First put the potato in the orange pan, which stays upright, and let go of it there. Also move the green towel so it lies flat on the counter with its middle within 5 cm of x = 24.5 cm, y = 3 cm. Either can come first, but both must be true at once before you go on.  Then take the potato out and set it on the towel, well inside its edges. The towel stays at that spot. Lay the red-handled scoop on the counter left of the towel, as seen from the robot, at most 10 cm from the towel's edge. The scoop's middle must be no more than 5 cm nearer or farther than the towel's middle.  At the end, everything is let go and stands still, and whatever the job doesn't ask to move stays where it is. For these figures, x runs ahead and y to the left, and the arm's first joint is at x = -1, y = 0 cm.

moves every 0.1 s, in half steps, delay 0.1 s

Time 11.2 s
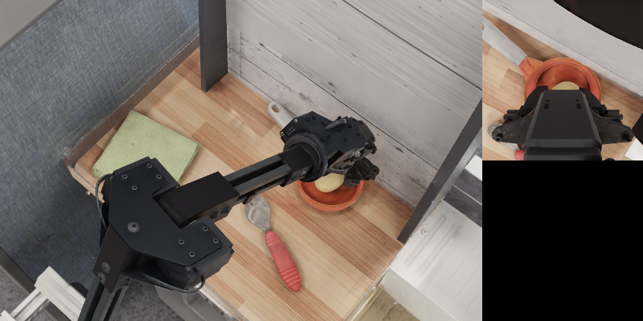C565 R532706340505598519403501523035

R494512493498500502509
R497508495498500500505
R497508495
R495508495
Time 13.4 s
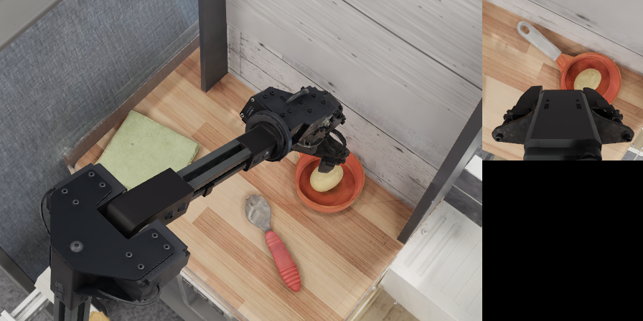C565 R520695341503599514405499531051

R436490508494508501500
R432492507494510501500
R434494506494506501500
R436492508494506501500
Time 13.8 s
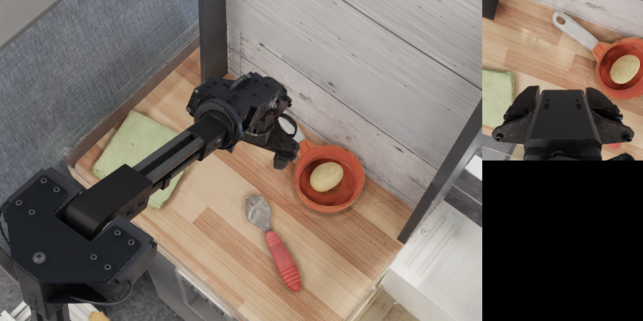C565 R507695342502600510407499538055

R430494507494510501500
R436492506494508501500
R433496504494508501500
R431500505494510501500
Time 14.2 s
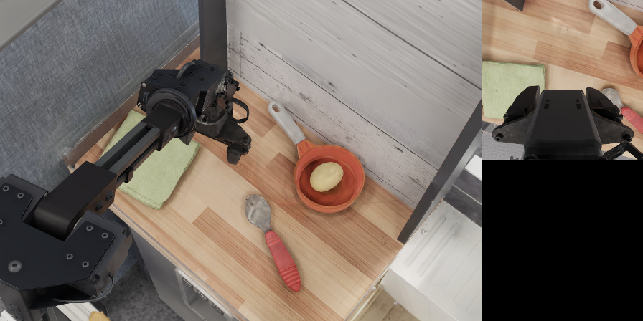C565 R494694344502600505411499545055

R436500506494506501500
R444508504494506501500
R451514502494508501500
R459516501494506501500
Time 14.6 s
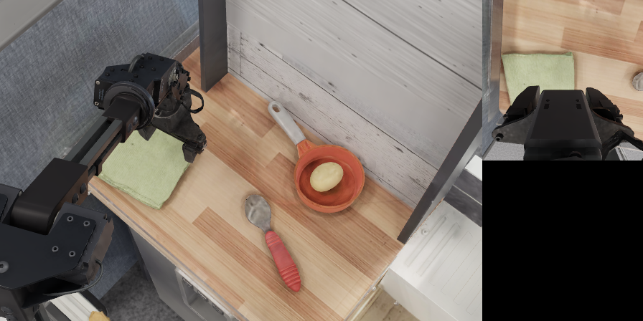C565 R482696345500600502414500551055

R467516501496504501500
R478512501
R487516499496504501500
R496518499496506501500
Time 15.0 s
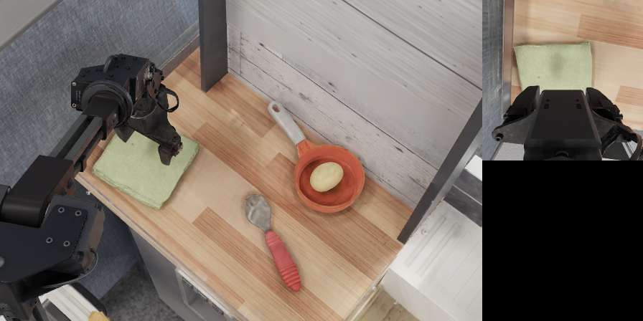C565 R476698346500600500416500554055

R496518499
R496516499498504500500
R496516499
R496516499498504500500
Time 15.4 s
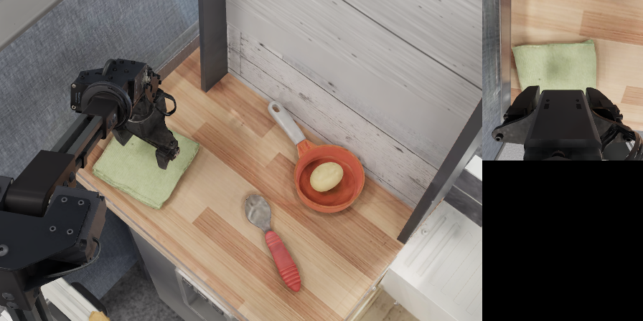C565 R475701346500600498417500555055

R495514497
R497510497
R500504498
hold
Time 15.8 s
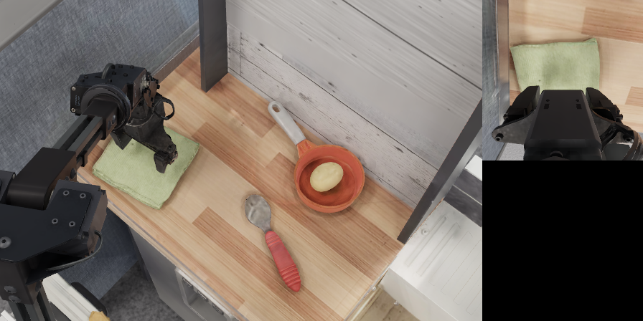C565 R474703345499600498417501556055

hold
hold
R500518500
R500536502
R503540495
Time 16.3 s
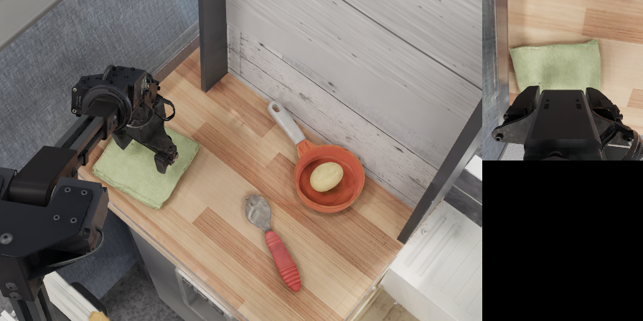C565 R474705346500600499417500556055

R504532491498498500500
R524514476498488500500
R542506460498480498500
R552504446498474498500
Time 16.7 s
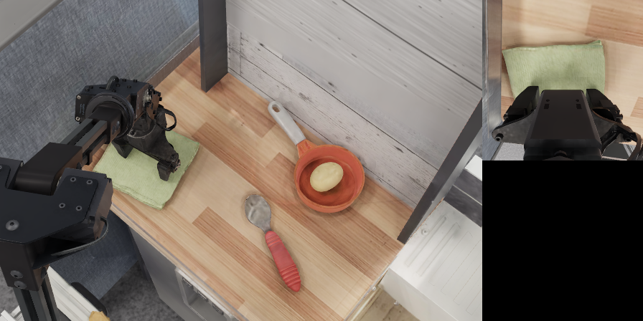C565 R474709345500600499415500553055

R559504440496480501500
R541506454494490501500
R535504462496494501500
R533504462496490501500
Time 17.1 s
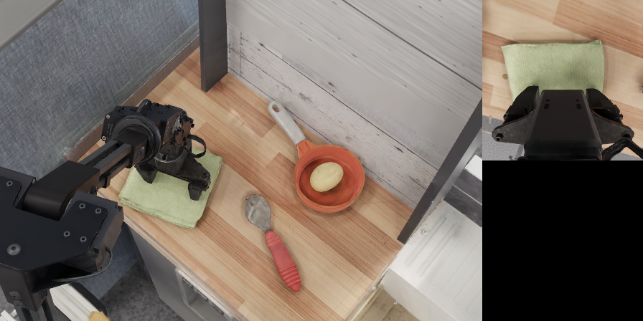C565 R484708337501600499407501537055

R533502464496492501500
R523502473
R517504476
R518502478
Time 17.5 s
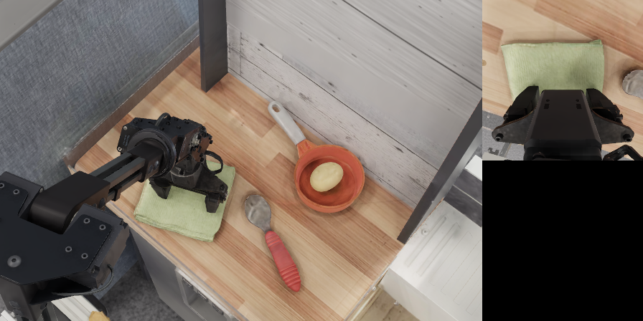C565 R488708333501600499405502532055

R518504478
R513504483
R511502485
R510504481
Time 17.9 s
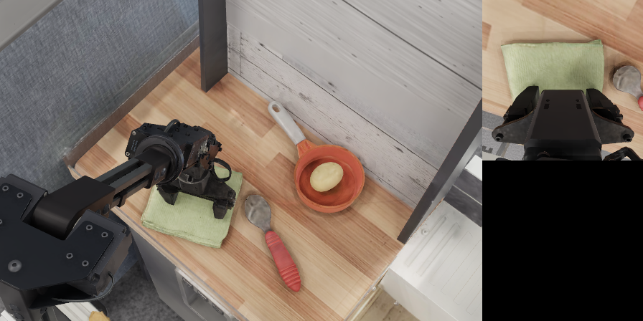C565 R491709331501600498405502532055

R509498484
R506490489
R504492491
R503496493
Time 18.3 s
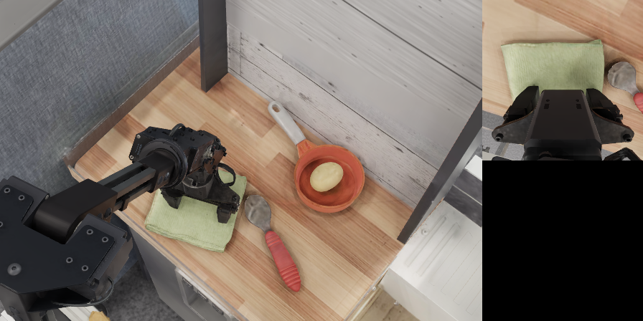C565 R492708330501600498405502532055

R503498493
R503498493
R502500491
R503498493
R501498496
R501500496
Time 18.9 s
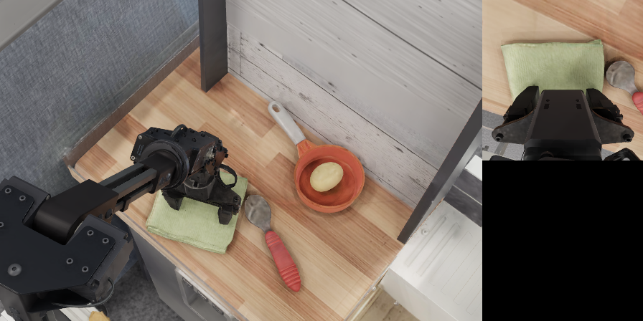C565 R492708329501600498405502532055

hold
hold
hold
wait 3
R500482500
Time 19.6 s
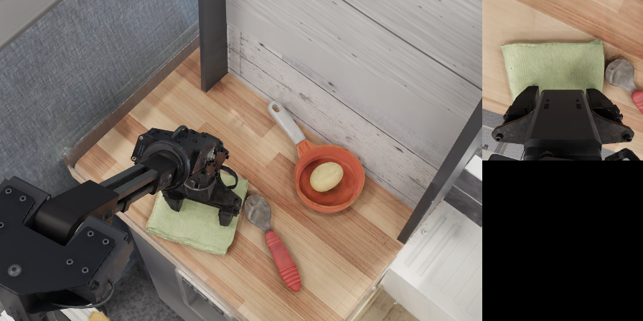C565 R492708329501600497405502532055

R500462502
R501456506
R504458509505498497500
R513458514507506496500
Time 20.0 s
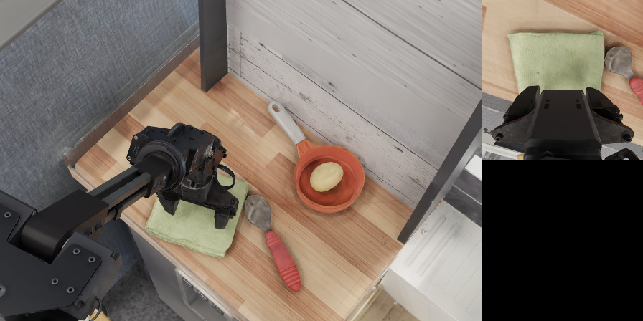C565 R491704326498600494405501532055

R520456518509512494500
R544462521510522492484
R561466526512528491484
R573476527512530491490
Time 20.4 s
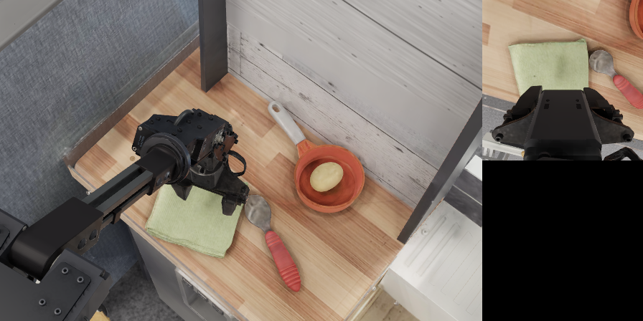C565 R496697329501600498408501540045

R577488524510530492500
R562496519507524494500
R564500521507524494500
R573498525508528492500
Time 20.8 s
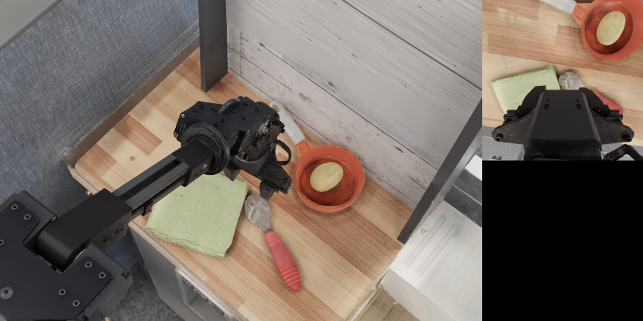C565 R507694332504600504416502554040

R564500521507526492500
R559504518507522494500
R557506518507520494500
R553506519507520494500
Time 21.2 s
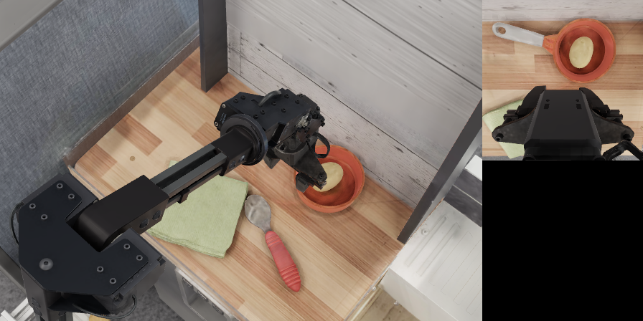C565 R520694335508599506427502568040

R545504517507518492500
R530502514505510495500
R523506511503508495500
R523510511503510495500
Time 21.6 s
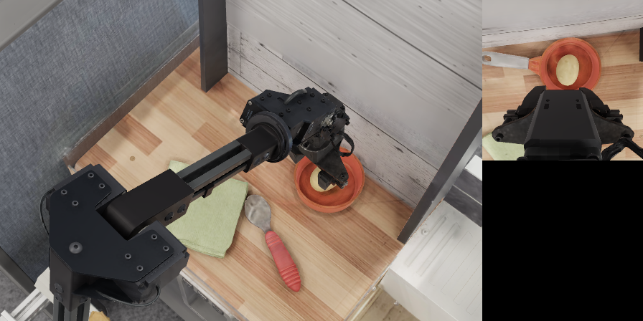C565 R526695336510599507434501575040

R523508511505510495500
R521506510505508495500
R519508510503508495500
R521508510505508495500
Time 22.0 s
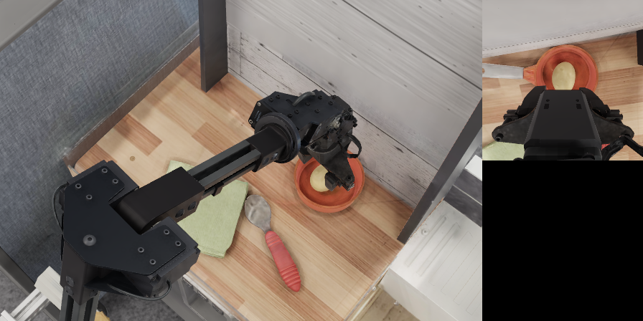C565 R528697337511599508438501578040

R519508510505506495500
R514504509503506495500
R512500510503504495500
R508498510
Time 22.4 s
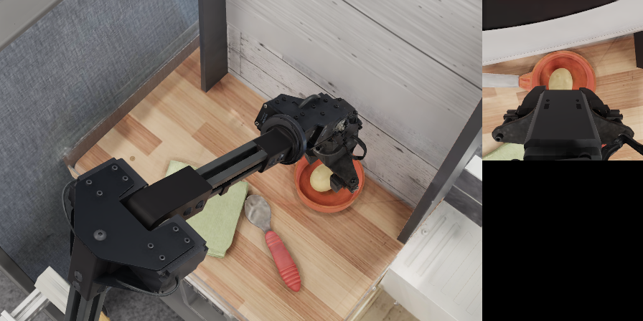C565 R530699337513599508441501580040

R508498508
R510498508
R508498508
R506498507
R503500503
